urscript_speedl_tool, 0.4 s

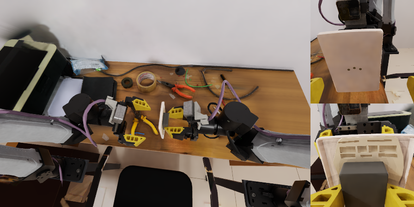R 23 403 126, -99 9 12, 13 5 99, 40. L -54 396 123, 99 2 -14, -14 -1 -99, 94. Camera 552, -5 90 43, 100 5 0

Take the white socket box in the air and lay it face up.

speedl(in_tool([0.000, 0.000, 0.000, 0.00, 0.00, 0.00]), a=5) # right
rq_move(201) # right
speedl(in_tool([-0.001, -0.001, -0.002, 0.01, 0.00, 0.00]), a=5) # left
rq_move(0) # left
